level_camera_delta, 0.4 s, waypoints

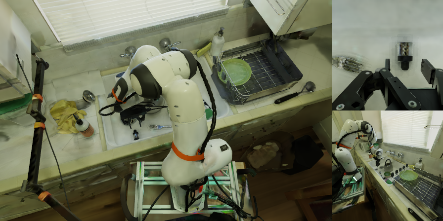R -181 1159 483, 10 91 -41, -97 -1 -26, 54. Camera 1075, 0 89 45, 100 0 0

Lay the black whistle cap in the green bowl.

R496570471500499499501
